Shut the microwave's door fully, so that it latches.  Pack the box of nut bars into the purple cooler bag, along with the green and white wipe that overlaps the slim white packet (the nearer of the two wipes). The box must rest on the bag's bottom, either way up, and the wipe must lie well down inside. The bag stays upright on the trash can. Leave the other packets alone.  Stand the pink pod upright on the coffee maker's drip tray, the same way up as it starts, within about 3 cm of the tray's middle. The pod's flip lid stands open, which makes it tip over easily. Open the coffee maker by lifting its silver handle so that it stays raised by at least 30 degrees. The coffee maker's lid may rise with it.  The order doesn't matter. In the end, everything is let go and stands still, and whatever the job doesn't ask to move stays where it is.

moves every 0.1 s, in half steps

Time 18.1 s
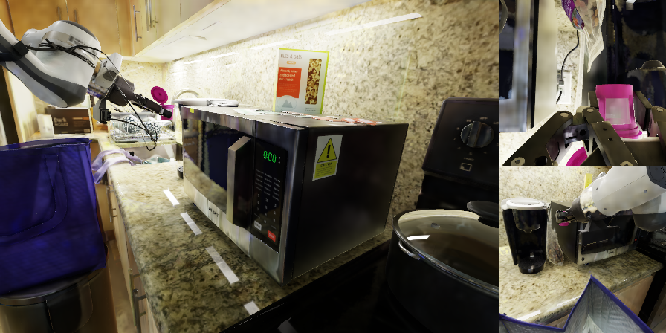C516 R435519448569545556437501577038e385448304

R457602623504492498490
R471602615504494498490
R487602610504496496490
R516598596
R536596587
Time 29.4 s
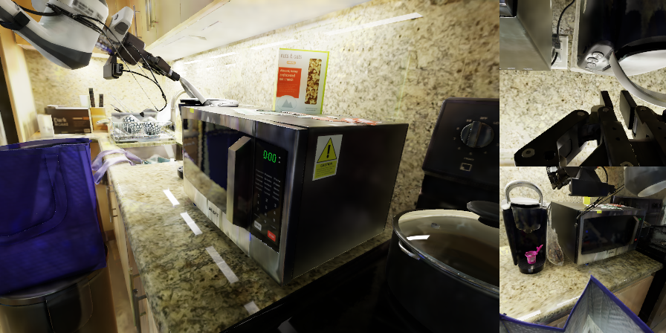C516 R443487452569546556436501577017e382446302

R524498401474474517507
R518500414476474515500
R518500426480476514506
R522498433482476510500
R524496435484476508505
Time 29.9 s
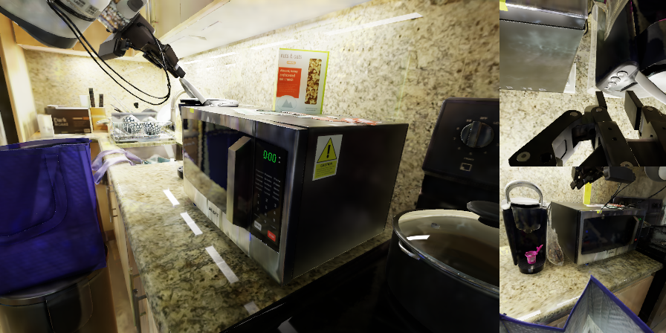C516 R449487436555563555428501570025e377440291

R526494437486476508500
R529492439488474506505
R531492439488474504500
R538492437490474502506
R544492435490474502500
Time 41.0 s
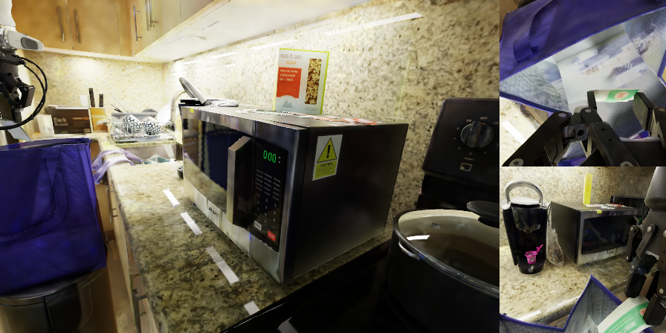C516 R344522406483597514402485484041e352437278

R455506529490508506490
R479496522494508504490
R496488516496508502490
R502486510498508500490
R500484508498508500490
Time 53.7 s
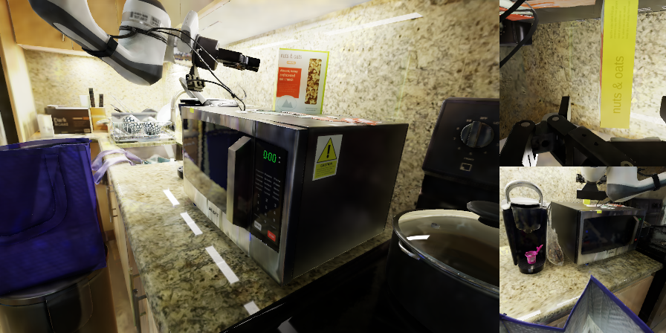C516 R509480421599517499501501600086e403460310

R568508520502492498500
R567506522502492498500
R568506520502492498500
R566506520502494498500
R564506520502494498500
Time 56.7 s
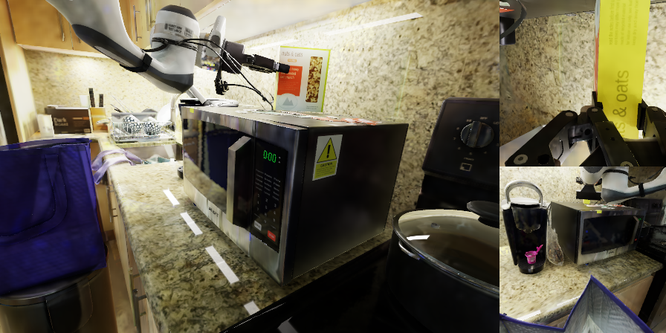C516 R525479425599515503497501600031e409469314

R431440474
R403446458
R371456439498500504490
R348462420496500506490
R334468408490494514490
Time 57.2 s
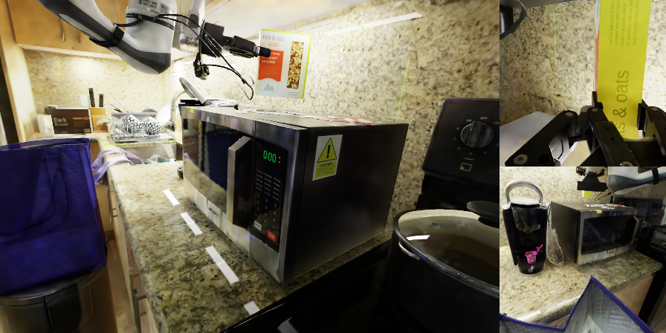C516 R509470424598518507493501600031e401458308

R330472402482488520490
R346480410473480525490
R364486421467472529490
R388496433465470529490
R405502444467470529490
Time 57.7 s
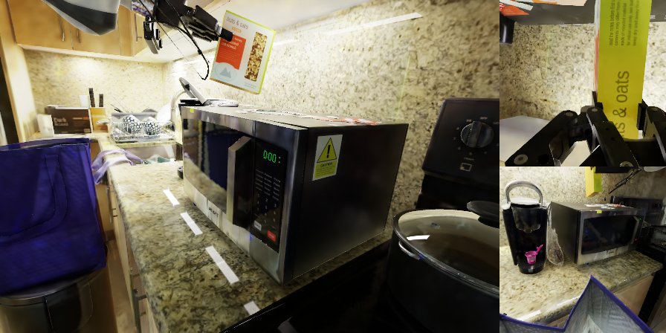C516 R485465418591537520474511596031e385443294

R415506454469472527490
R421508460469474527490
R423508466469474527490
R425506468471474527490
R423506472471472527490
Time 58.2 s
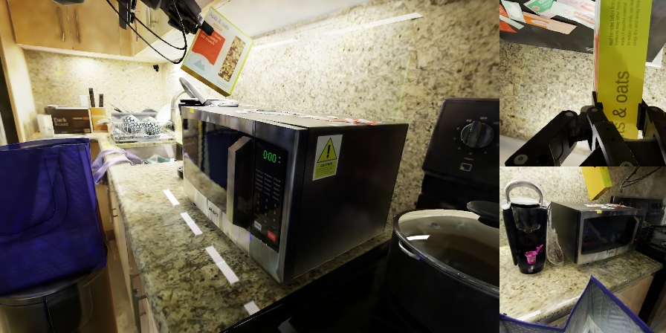C516 R472464416577557529453520586031e377439288

R423504472471472529490
R421504472469470531490
R419502470465468533490
R407498472461464539490
R395498475459460543490
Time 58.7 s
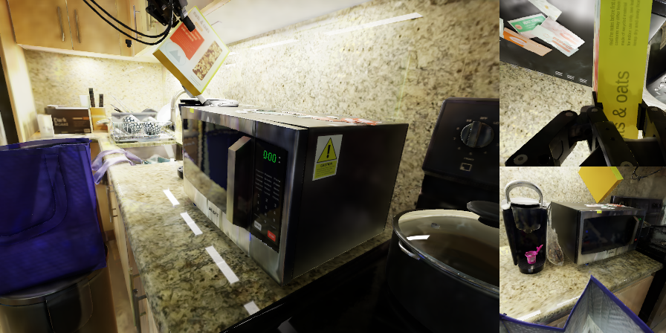C516 R459463414558575532431524569031e374438287

R376500483457456547490
R366502493457452551490
R348512500459448553490
R336518506461444555490
R322530508467446553490
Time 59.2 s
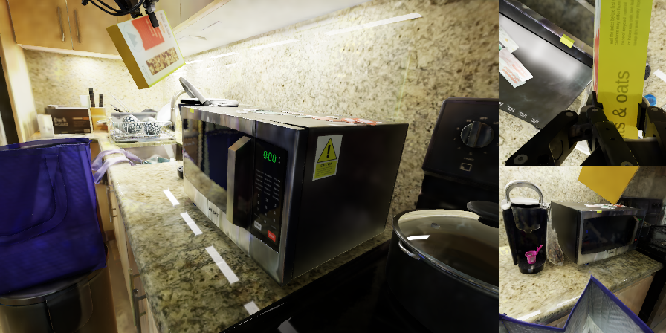C516 R435463413527594523409517539031e377440292

R312536507471448549490
R308544505479456542490
R306548499483462534490
R308556493491468526490
R310568483496474518490
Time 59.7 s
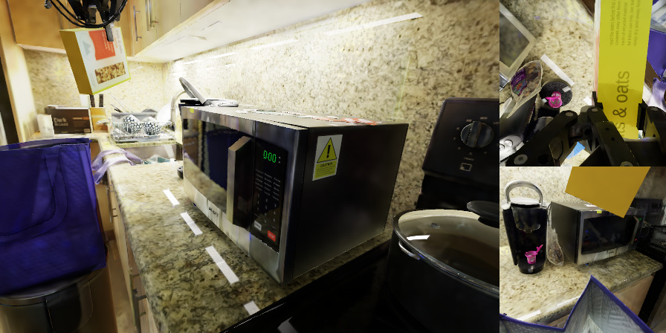C516 R402471419499598519401497512031e377442295

R316578480500482510490
R323586474502486502490
R327590470504490500490
R331594468506490498490
R339594468508492498490
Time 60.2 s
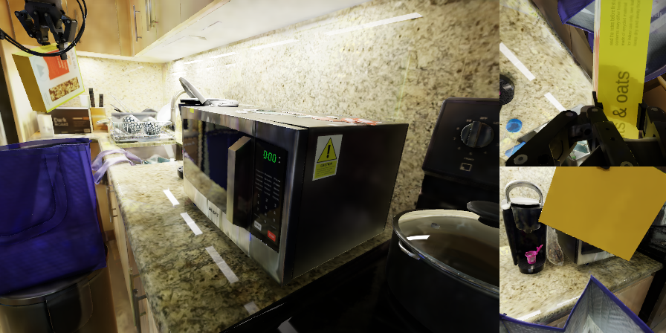C516 R368482422491597524400491498031e365438288

R345594468508492500490
R365588469506494500490
R383582471504496500490
R411566474502500500490
R433556474502502500490
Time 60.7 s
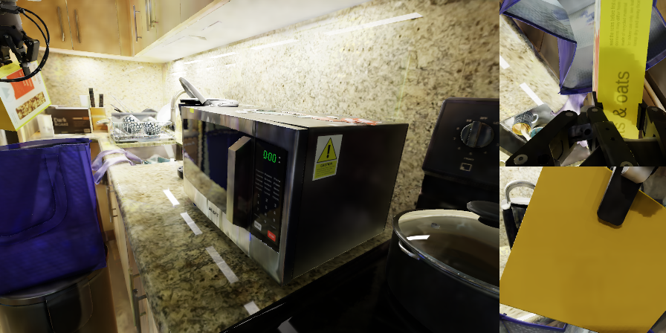C516 R343494422489595530401492488031e357437283

R461540475498506502490
R479528473496508502490
R491520474496510502490
R493518474496510502490
R493518474496510502490
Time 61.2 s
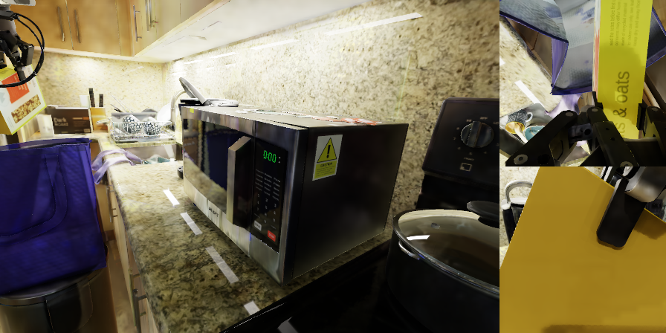C516 R340496422488595530401492487031e356437282

R495518474496510502490
R497516476496510500490
R500510482498508498490
R504504490
R504500496
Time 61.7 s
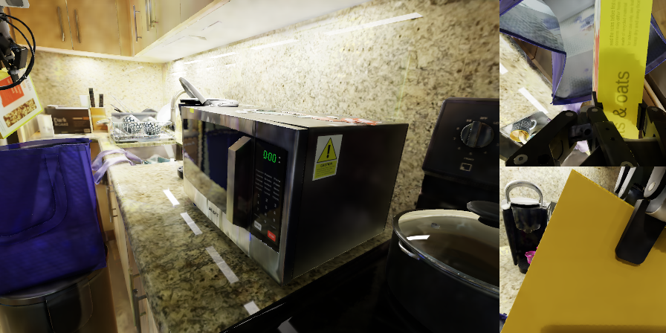C516 R340498419489595529401492492031e353437279

hold
R500500504
R498500506
R496500506
R496500504
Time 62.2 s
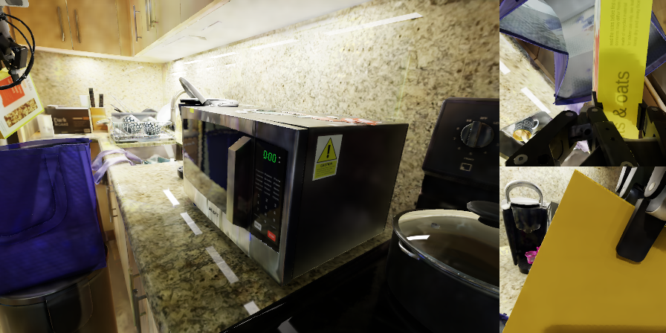C516 R340498418490595530401492492031e352437279

R496500504
R498500504
R498500504
R498500504
R498500504
R498498504
R498496502
R498496502
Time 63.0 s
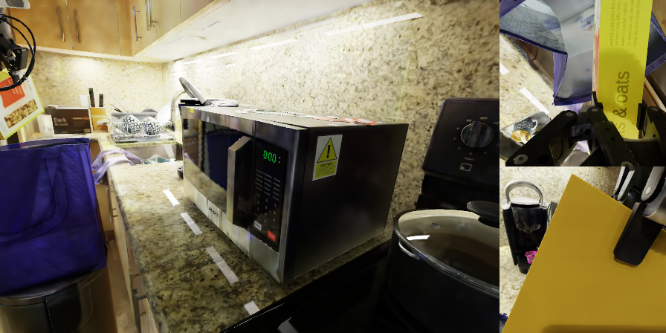C516 R340499419489595529401491492031e353437279

R498496502
hold
hold
hold
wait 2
R498520500494498500490
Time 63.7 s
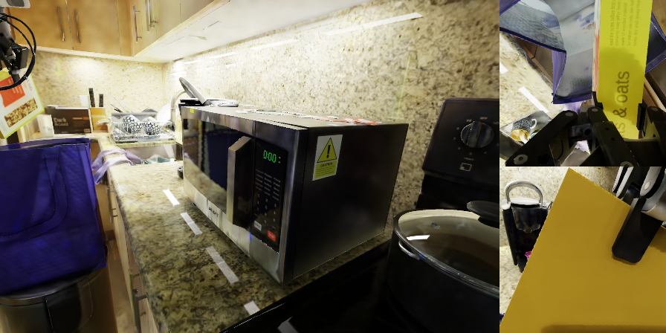C516 R339498419489595530401491492031e354437280

R496540504488496502490
R494570510480494504490
R494588514474496505490
R492600518472496507490
R488602520470496507490
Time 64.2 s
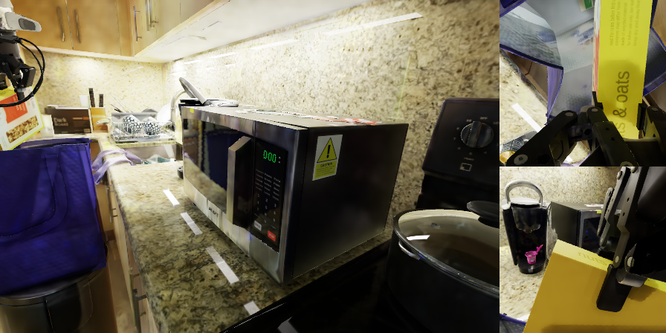C516 R339512421487597519401489489031e362439289

R486602520470494509490
R482600520468494509490
R482598520468494507490
R484600520468494507490
R482600514472492507490
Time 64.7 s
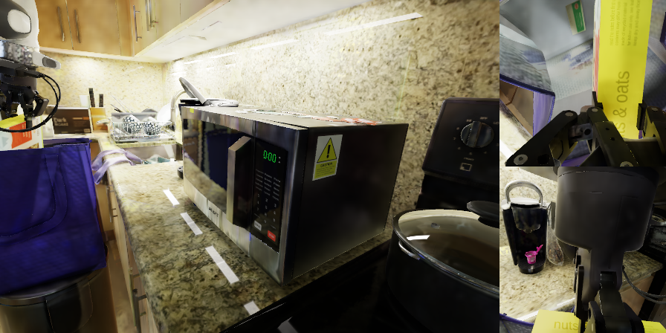C516 R336531424481598501403482487031e375447307

R480600508476488507490
R480600494482484506490
R478596483486478506490
R479594473492472506490
R479592471496470508490
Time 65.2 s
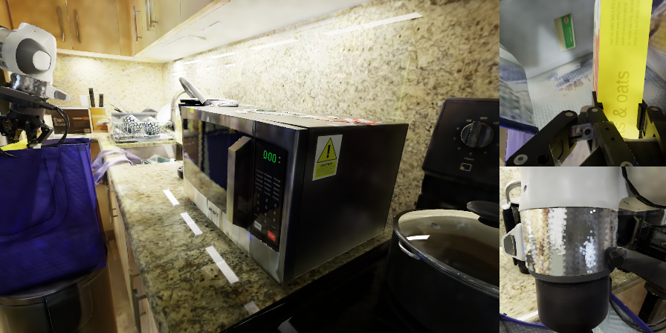C516 R332549423475596489406473480031e381456318

R481596470498470508490
R481602468500468506490
R485606468502468500490
R489608468504468496490
R495608472506466484490
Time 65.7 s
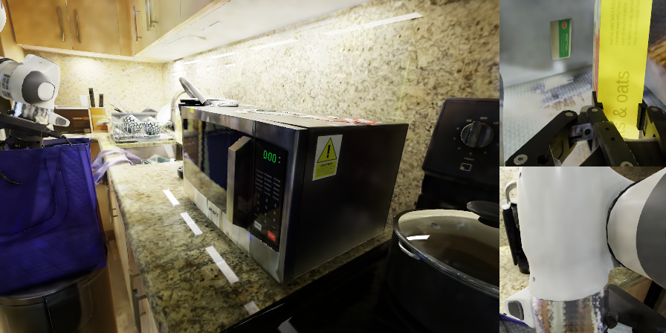C516 R329568419474595484411469465031e384462324

R501608474511466476490
R507606478511468470490
R512602480511472468490
R522592485509480468490
R530584491507486470490
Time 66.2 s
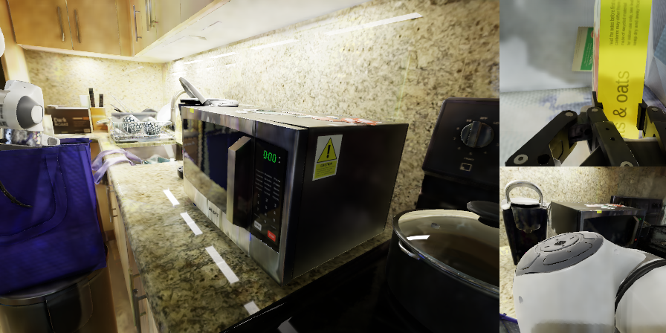C516 R331587417492599485415485450031e380467329

R538576495505494472490
R542574499503500472490
R536560503503502476490
R528550507502502480490
R520536508502502484490
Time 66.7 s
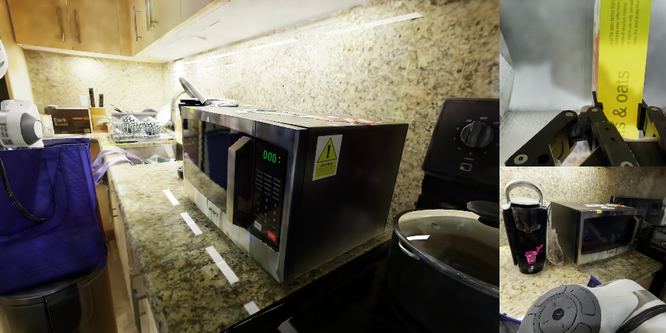C516 R337600416505599485414497449031e376471334

R518530508502502486490
R518526506502502486490
R518526506502502486490
R512518502502500488490
R508510502502500492490
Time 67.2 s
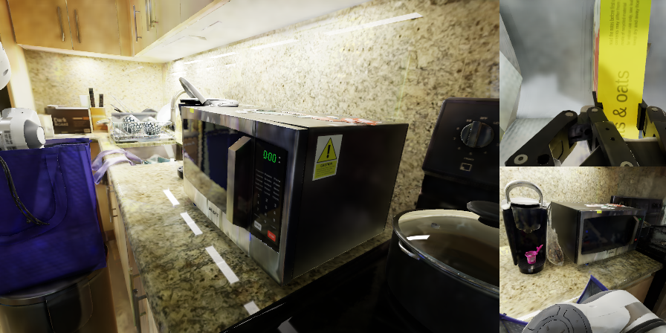C516 R340604417510598485413501450031e374474336

R504504500502500494490
R504500500502500494490
R504498500502500494527
R504500498502498494527
R504498498502498494527
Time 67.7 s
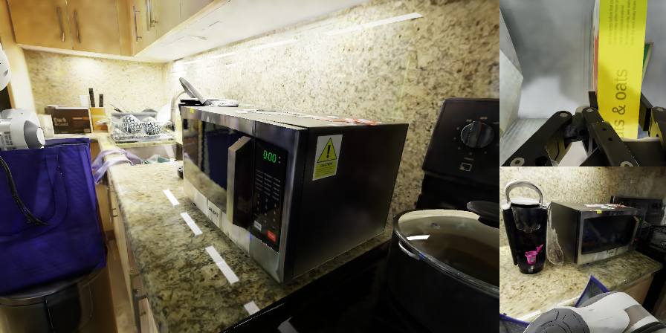C516 R340605418511598486413502450043e374474336

R502498498500500496519
R504498496500500498510
R506498494
R506496494
R504496494
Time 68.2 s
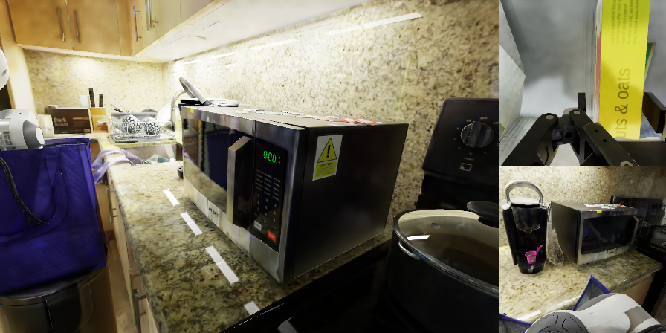C516 R340605418512598486413504450058e373474336

R500498494
R500498492
R500500492
R500500492
R500500494
R500500496
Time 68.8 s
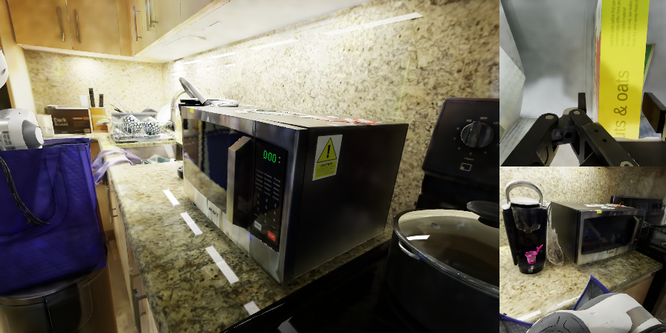C516 R340605418513598486414504450058e373474336

hold
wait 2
R496480500502500504500
R492460500502498506500
R476434495502498514500
R460416489501496522500
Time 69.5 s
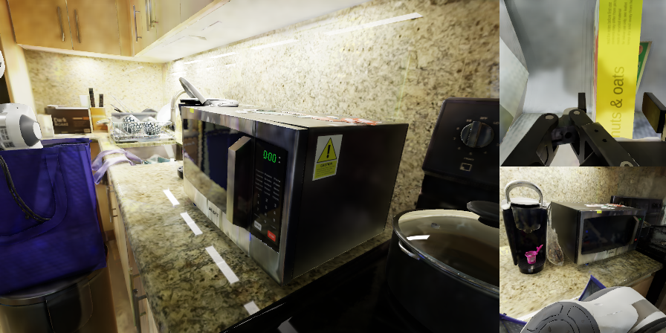C516 R339600418511599487414503450058e374471334

R446400485499496534500
R440392481499496542500
R454382489499504546500
R468378499499514548500
R492374502501524540500
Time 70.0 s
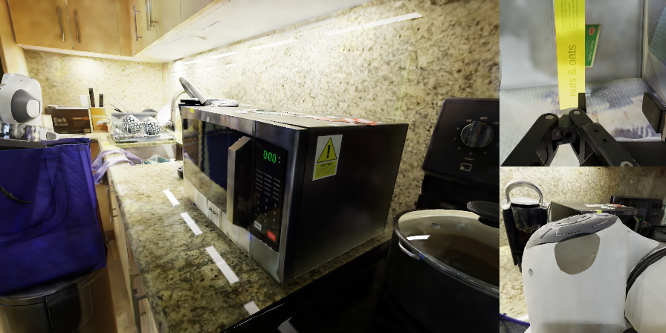C516 R330579417486598488413482454058e378461325

R506372498501530532500
R520372484502534520500
R527372471504536512500
R531370465504536504500
R533368463504538498500
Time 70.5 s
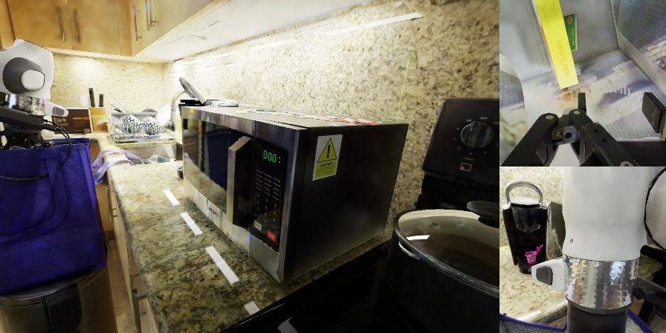C516 R335556417472596496408472474058e379450311

R529366473508534492500
R522364481510530488500
R516364488512524484500
R512364494514520484500
R508382496512516486500
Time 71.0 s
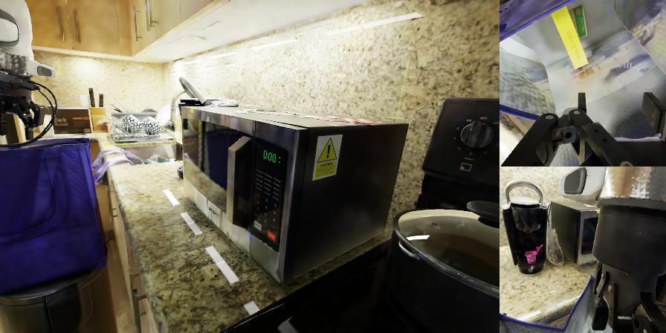C516 R339533416482598508402483487058e368441295

R506398496510514490500
R504432498504510496500
R502460500500506502500
R500480502498504506500
R498488504498504508500
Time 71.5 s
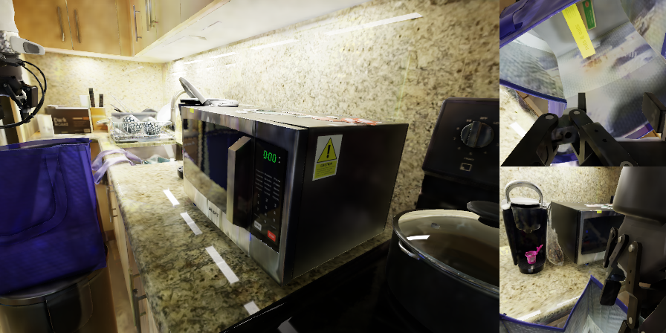C516 R340524415488598514401489490058e362438289

R496490504498502508500
R494490504498502506500
R494490504
R494490504
R492490506
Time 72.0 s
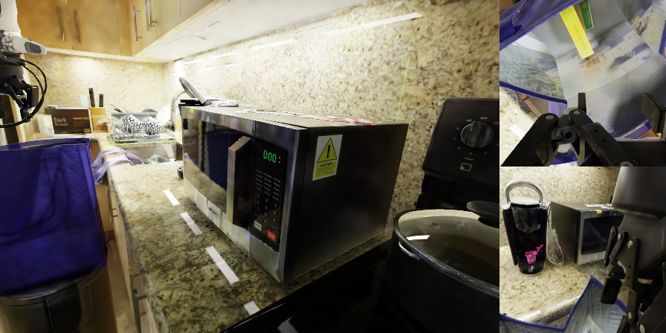C516 R340523415486598513401487492058e362438289

R494494504
R496498504
R498502504
R498504504
R500504502
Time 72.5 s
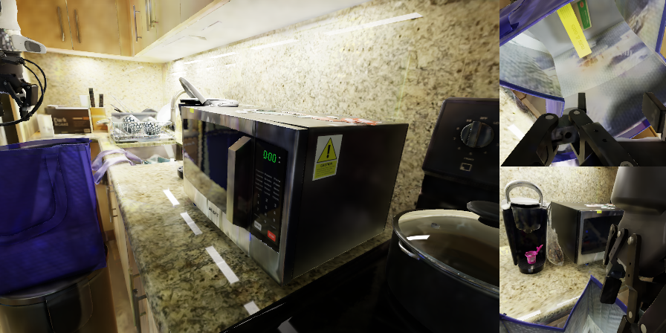C516 R340522415485598513401486492058e362438289

hold
hold
hold
hold
hold
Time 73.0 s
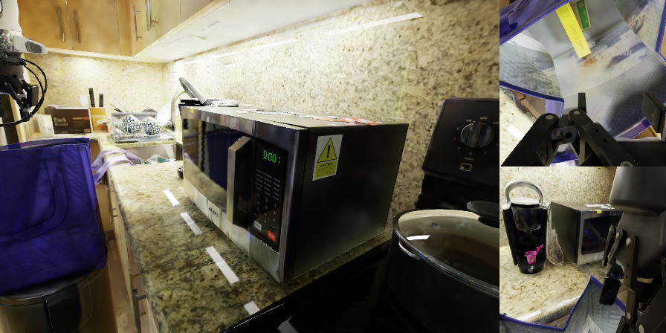C516 R339522416485598513401486492058e363438289

hold
hold
hold
hold
hold
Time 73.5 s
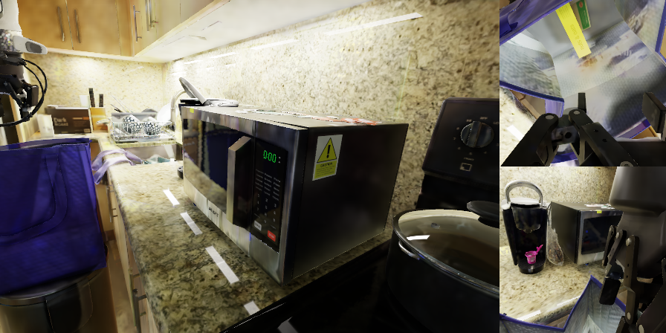C516 R339522416485598513401486492058e363438289

hold
hold
hold
hold
hold
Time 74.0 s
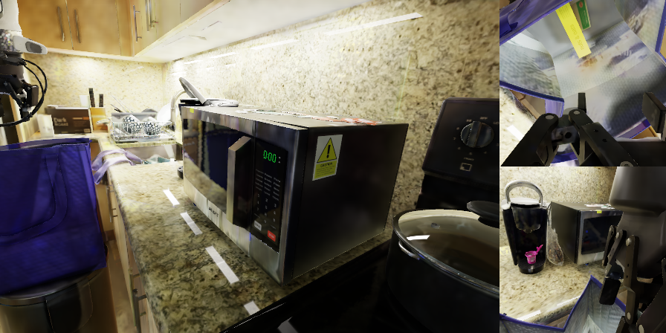C516 R339522416485598513401486492058e363438289

done
